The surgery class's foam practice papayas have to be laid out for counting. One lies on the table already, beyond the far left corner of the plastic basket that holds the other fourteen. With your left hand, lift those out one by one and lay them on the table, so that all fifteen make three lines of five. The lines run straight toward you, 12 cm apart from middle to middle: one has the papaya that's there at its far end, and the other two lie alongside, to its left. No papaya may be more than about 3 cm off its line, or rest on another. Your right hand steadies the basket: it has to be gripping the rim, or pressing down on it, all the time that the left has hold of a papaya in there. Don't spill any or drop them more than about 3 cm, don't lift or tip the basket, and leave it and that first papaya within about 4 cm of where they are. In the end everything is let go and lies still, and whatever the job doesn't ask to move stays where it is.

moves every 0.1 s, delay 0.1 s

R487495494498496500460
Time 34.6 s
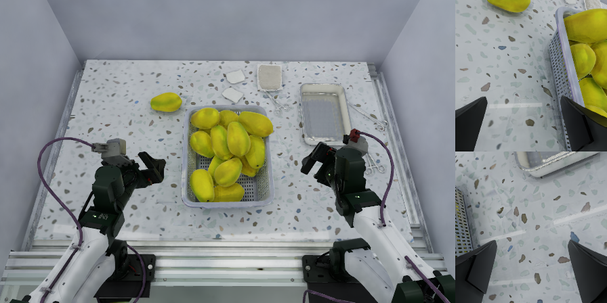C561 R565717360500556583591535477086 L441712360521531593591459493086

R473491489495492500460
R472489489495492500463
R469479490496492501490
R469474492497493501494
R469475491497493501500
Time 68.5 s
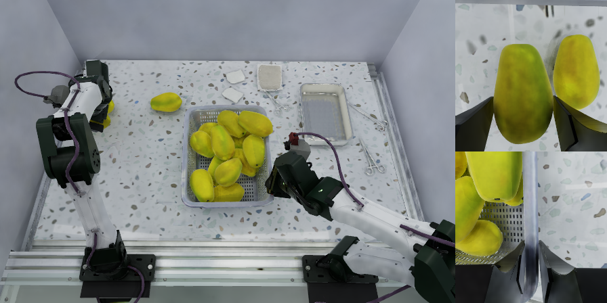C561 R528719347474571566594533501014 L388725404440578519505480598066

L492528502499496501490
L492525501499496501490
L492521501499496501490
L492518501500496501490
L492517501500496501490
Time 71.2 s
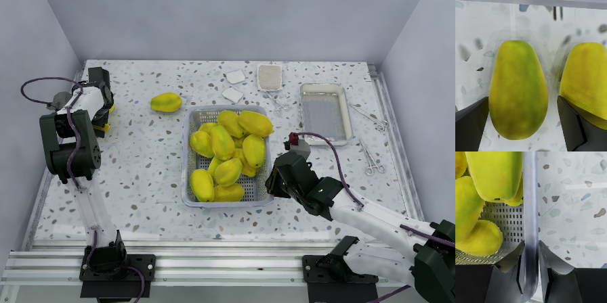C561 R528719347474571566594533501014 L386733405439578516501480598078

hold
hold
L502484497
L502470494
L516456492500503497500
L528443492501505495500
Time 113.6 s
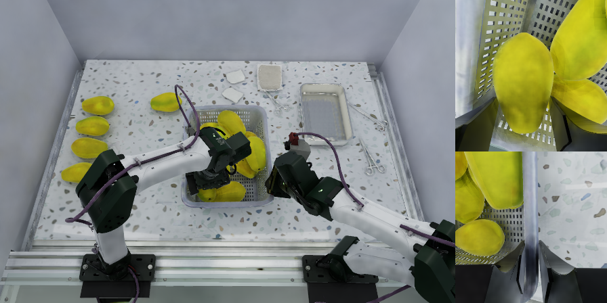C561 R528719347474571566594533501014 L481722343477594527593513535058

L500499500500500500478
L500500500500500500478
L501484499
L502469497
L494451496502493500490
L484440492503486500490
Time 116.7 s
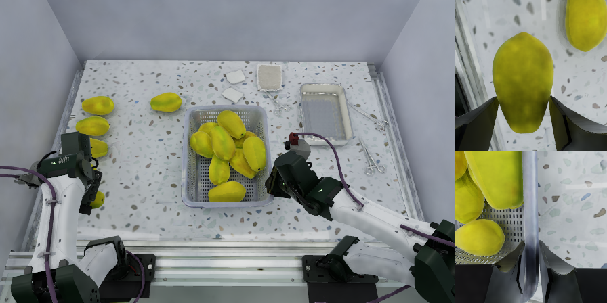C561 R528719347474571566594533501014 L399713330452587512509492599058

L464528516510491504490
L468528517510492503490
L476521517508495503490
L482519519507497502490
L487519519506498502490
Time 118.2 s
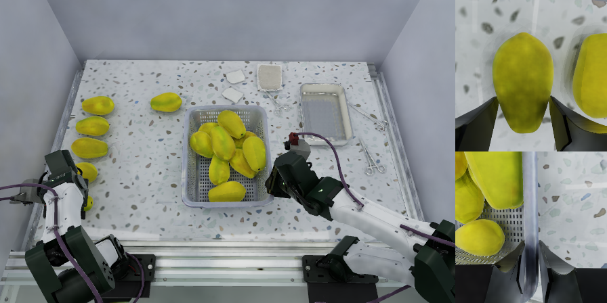C561 R528719347474571566594533501014 L387731334447584513495482598058

L497506507
L497506507
L498506506
L498506505
L499505504
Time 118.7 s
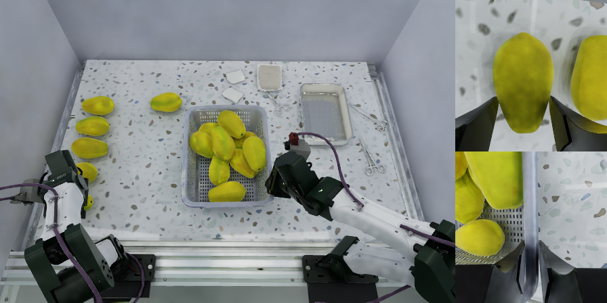C561 R528719347474571566594533501014 L387731335447584513495481598058

L499502503
L499500503
hold
hold
hold
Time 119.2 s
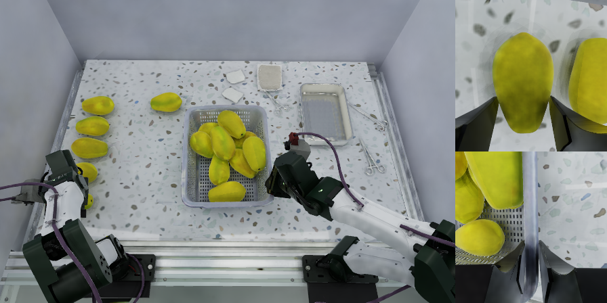C561 R528719347474571566594533501014 L386732336447584514494480598058

hold
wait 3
L501497500500500500514
L501494501500500500513
L501494501500500500512
L501494501
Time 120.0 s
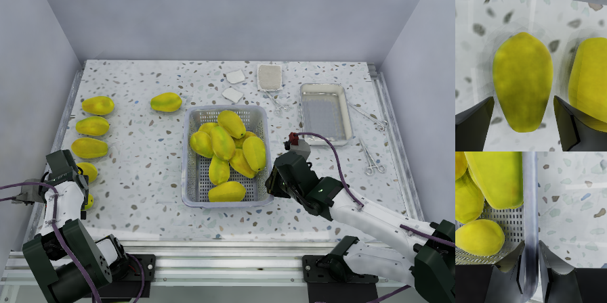C561 R528719347474571566594533501014 L386732336447584514494480598070

L502478498
L503462496
L517448500498506499500
L531442503496511498500
L545457503493514497506
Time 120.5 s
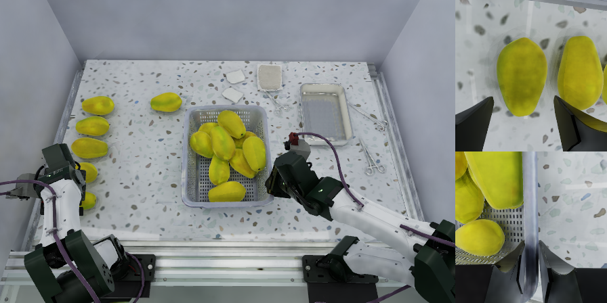C561 R528719347474571566594533501014 L389720339447582519499477597070

L548473499490513495506
L545483495489510496505
L541485497490509496500
L540484502491509497500
L540484504493509498500
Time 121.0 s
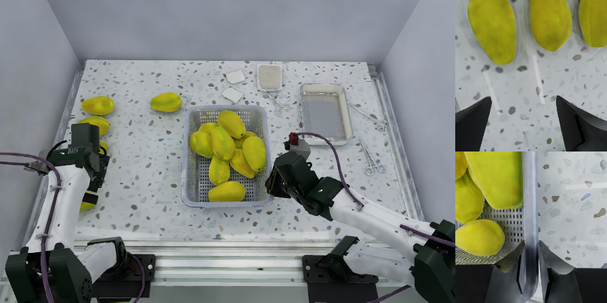C561 R528719347474571566594533501014 L408712344455586523519485597076

L540484505493509499500
L539483505494509499500
L537483505494509499500
L536483506495509499500
L537484506495510499500
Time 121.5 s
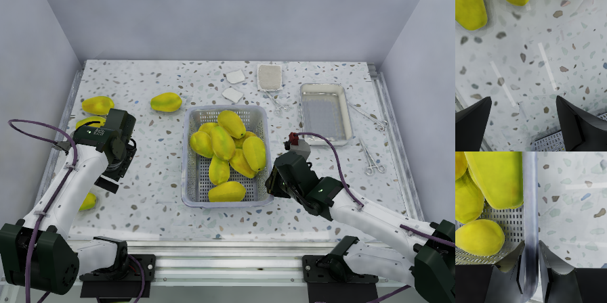C561 R528719347474571566594533501014 L425707349461588526536489593076

L538485506495511499500
L539486506495511499500
L540487507495511499500
L540488507494511499500
L541489507494512499500
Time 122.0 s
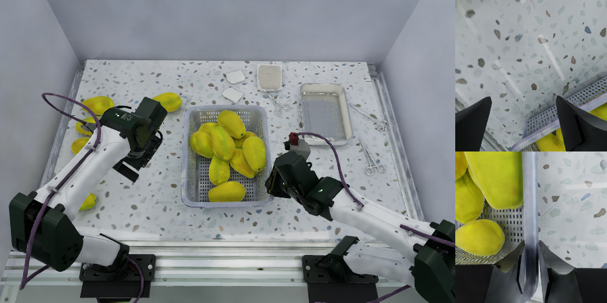C561 R528719347474571566594533501014 L441702355465589530551491586076

L541491507494513499500
L541492506495513499500
L542493505495513499500
L543494506494514499500
L542495506494515499500
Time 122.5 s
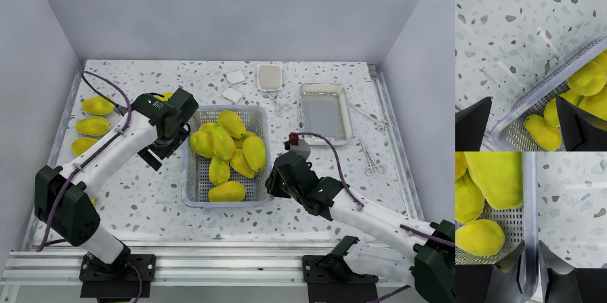C561 R528719347474571566594533501014 L458700361471589534564492577076

L542496507494515500500
L542496506494516500500
L542495506495516500500
L542495506495517501500
L540495505495517501500
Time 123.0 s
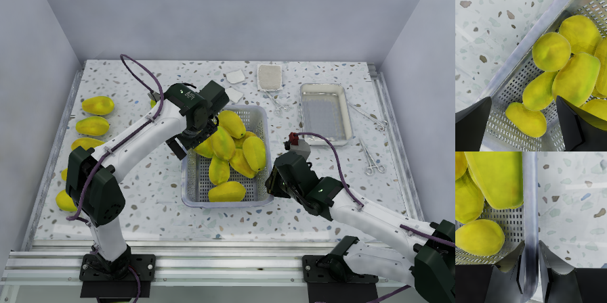C561 R528719347474571566594533501014 L476700368477590538576492565076

L538496504495516502500
L526497500495513502500
L520497498494512502500
L515497497494510502500
L516495498495510502500
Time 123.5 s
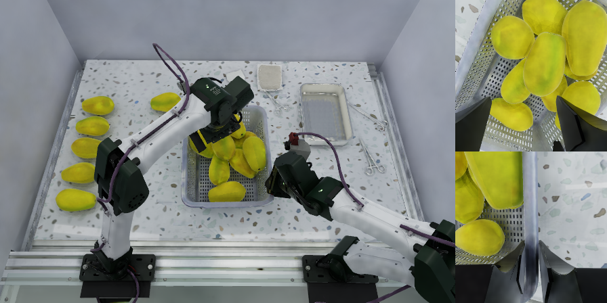C561 R528719347474571566594533501014 L489700372482590541584493553076

L515497497495509502500
L512498494495508502500
L509498493495507502500
L507497493495507501500
L507497494496506501500
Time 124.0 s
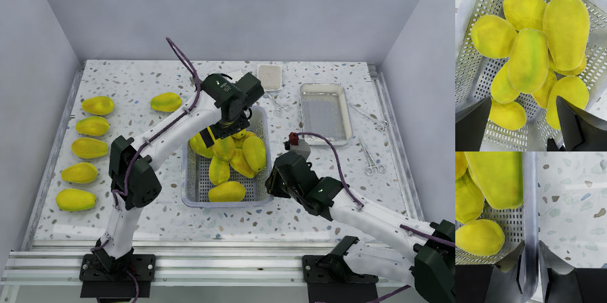C561 R528719347474571566594533501014 L494699374483589542587494548076

L507497495496506501500
L507498494496506501500
L505498494495505501500
L501499492495504501500
L499498492495504501500
